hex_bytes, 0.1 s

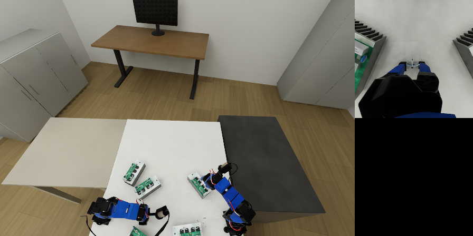R 150 769 220, -10 99 12, 58 16 -80, 31. L -141 861 90, 0 100 0, -1 0 100, 25. Camera 876, 1 77 64, 100 -1 0

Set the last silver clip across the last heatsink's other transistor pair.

800800800800800800B9E7FA7F8802800800800E5C
